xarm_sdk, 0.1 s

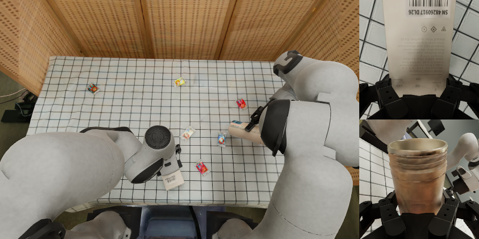R 390 -294 127, -70 67 -24, 26 56 79, 63. L 293 47 34, 1 1 -100, -41 91 0, 70. Camera 149 -17 863, 36 1 -93, 5 -100 1
right.set_servo_cartesian([389.6, -293.8, 127.3, 106.9, -34.2, -143.1])
right.set_gripper_position(629)
left.set_servo_cartesian([292.6, 47.2, 34.4, 179.9, 0.8, -155.5])
left.set_gripper_position(697)

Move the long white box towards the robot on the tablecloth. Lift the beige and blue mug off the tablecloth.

right.set_servo_cartesian([356.3, -295.4, 139.8, 107.5, -45.9, -154.6])
right.set_gripper_position(229)
left.set_servo_cartesian([292.7, 47.2, 34.4, 179.9, 0.8, -155.5])
left.set_gripper_position(300)
